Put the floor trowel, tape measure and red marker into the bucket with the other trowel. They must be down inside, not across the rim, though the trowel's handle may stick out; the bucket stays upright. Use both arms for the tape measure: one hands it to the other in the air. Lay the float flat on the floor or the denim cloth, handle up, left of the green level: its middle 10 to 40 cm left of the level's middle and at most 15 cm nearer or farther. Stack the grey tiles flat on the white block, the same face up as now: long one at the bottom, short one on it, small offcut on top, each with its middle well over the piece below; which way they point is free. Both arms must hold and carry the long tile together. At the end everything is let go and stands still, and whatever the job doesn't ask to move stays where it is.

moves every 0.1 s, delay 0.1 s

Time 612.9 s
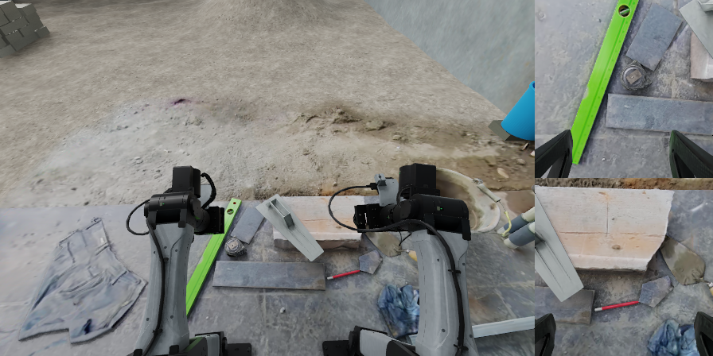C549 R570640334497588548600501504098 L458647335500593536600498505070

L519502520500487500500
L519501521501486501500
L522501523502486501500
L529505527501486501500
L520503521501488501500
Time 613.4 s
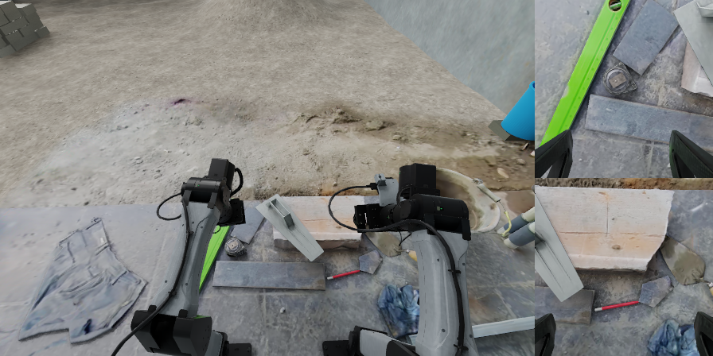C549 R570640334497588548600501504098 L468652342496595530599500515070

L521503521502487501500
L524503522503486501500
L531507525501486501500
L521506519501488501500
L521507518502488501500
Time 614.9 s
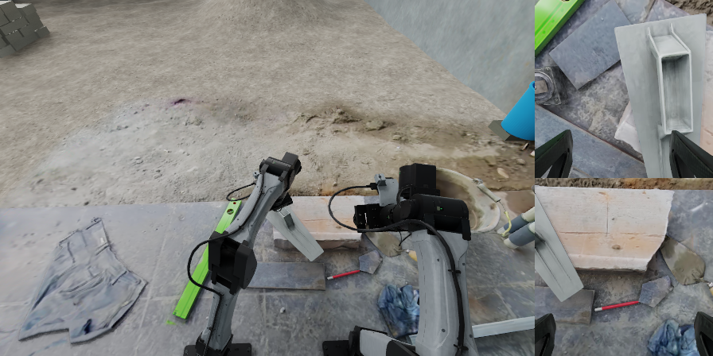C549 R570640334497588548600501504098 L500670364484596522588504547070

L520509513505491501500
L515507512504492501500
L511504510504493501500
L510503509505494500500
L509504507504496500500
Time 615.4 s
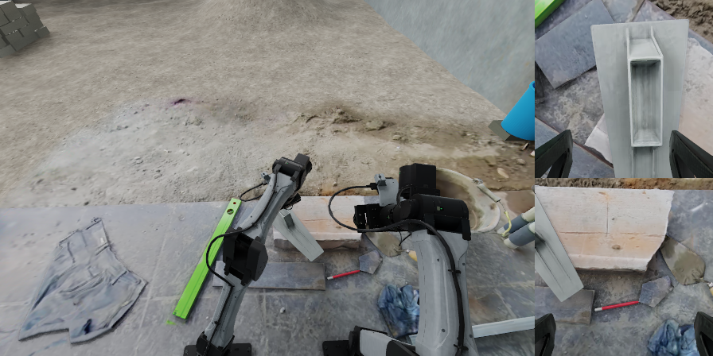C549 R570640334497588548600501504098 L507674368481596522584504554070

L509503506504496501500
L509505507504496501500
L510505507504497501500
L509504507504497501500
L508501507504497500500
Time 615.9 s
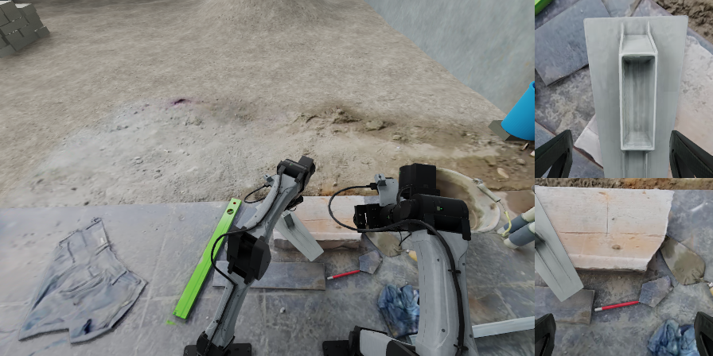C549 R570640334497588548600501504098 L509677368480595522582504557070

L505499506504498500500
L504498505504498501500
L503498505503499501500
L503498505503499501500
L503498504503499501500
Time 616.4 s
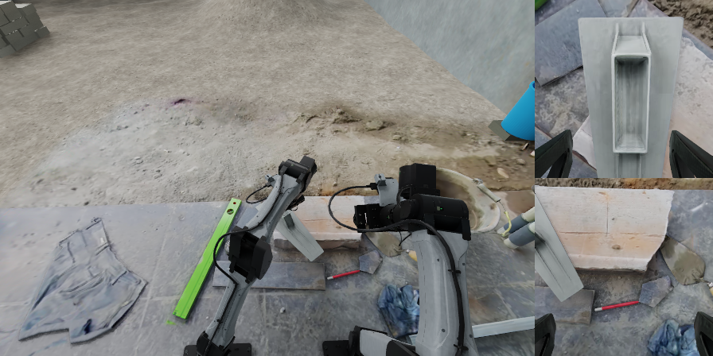C549 R570640334497588548600501504098 L510677369480595523581503558070

L502499502
hold
hold
hold
hold
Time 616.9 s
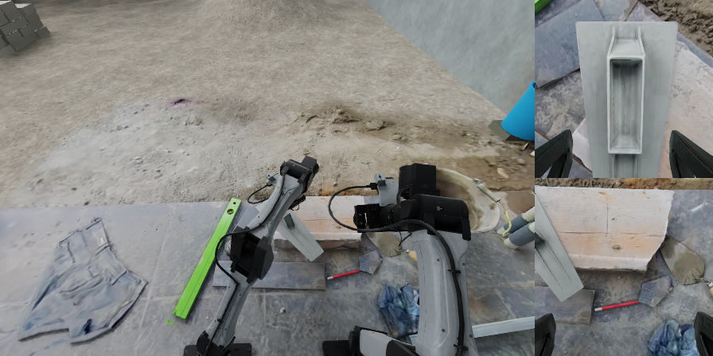C549 R570640334497588548600501504098 L511677370479594525581502559070

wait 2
L499513503
L499526506
L495535503
L491529500
L490514499
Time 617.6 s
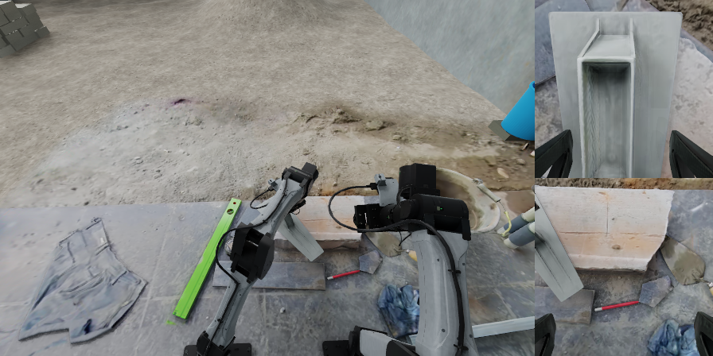C549 R570640334497588548600501504098 L512689372478594525581503559070

L491501498
L492489499502501498500
L492487499
L492487499
L492487499
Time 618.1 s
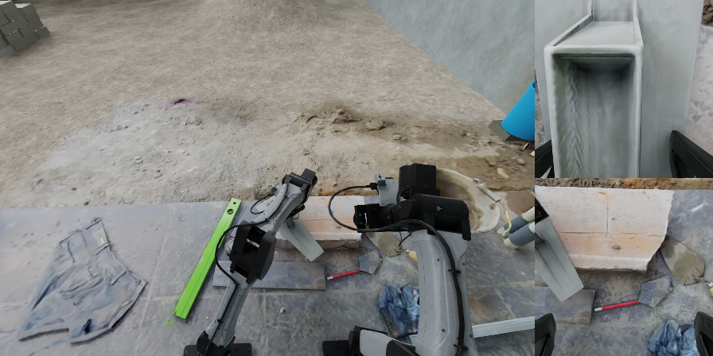C549 R570640334497588548600501504098 L512694372478595524581504559070

L492487499
L492487499
L494487500502501498460
L496490501501500498460
L499495500500500499460
L501500499499500499469
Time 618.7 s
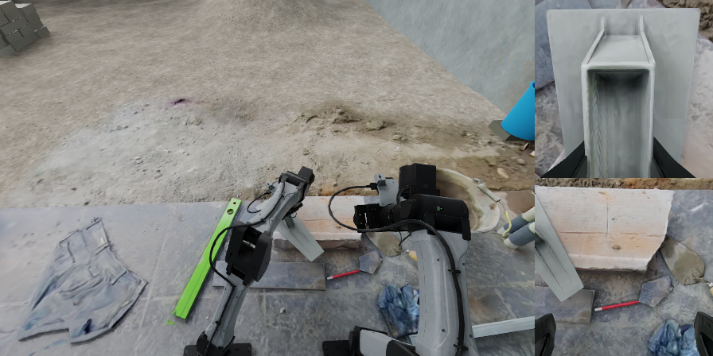C549 R570640334497588548600501504098 L510691372479594526581503558030

L501501499499500499471
L501501499499500499471
L501501499499500500471
L500498501
L500494503500500499490
L498484503
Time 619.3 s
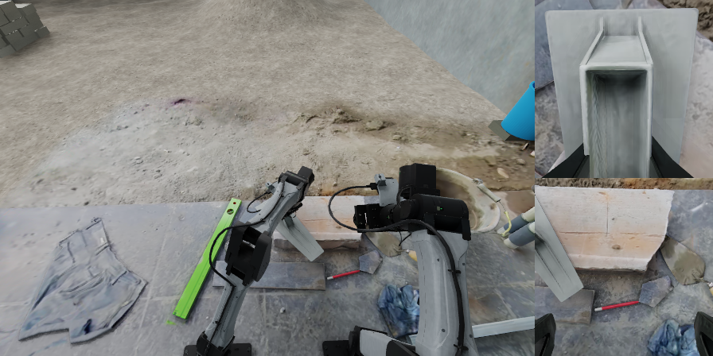C549 R570640334497588548600501504098 L509690371479595524581503558029

L498476504
L498468503503500499490
L498466501503500499490
L500477502
L502488505503500500490
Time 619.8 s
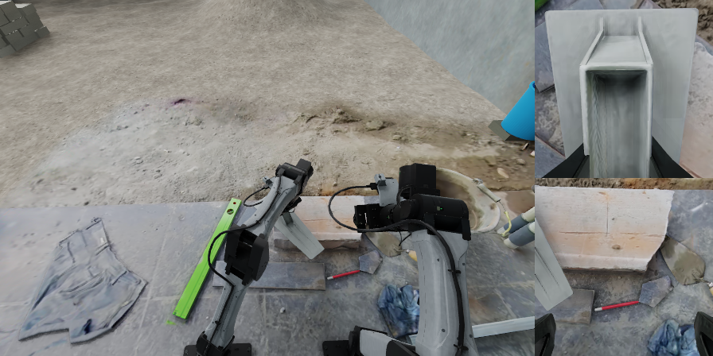C549 R570640334497588548600501504098 L508680370480595523581503558029

L502497506
L501501505
L501503506
L501505505
L500505504
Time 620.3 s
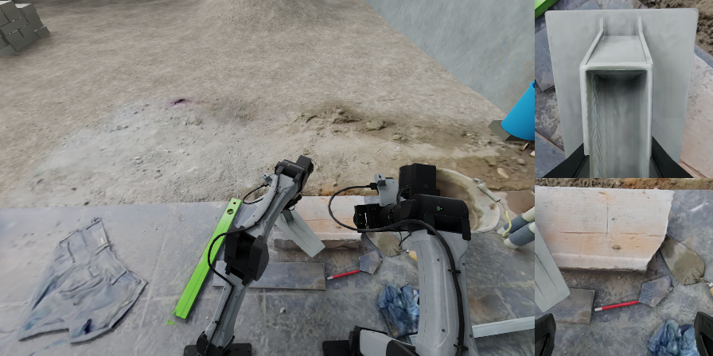C549 R570640334497588548600501504098 L508677370481595525582501558029

L500505503
L499503502
L499501502
hold
hold
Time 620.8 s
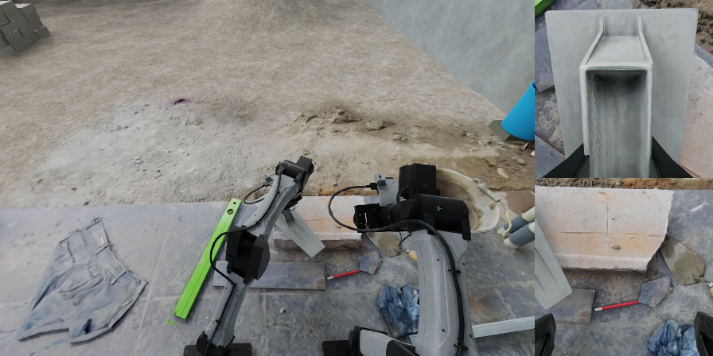C549 R570640334497588548600501504098 L508679371480595524581502558029

hold
hold
hold
hold
L486503501497504499490
L472506503494508498490
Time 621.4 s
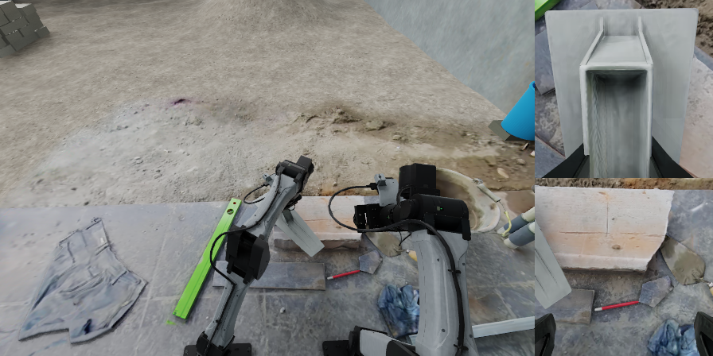C549 R570640334497588548600501504098 L508679371479595525582503557029

L468507501493509498490
L463499497493511496490
L466490496495513493490
L466489494494516492490
L476489494496513493490
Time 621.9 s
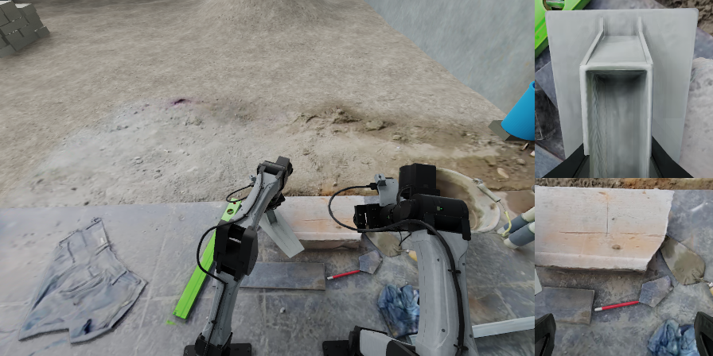C549 R570640334497588548600501504098 L492685373481597517586509550029

L476495494496513493490
L475498494496514492490
L469499492496515491490
L475494493498512492490
L475494493499513493490
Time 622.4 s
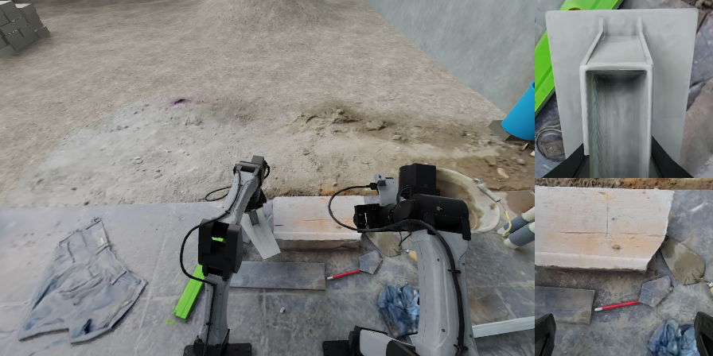C549 R570640334497588548600501504098 L475689374487599510592508537029

L476495494499514492490
L472498492499516491490
L478496493500512492490
L477495492500512492490
L477495493502514492490
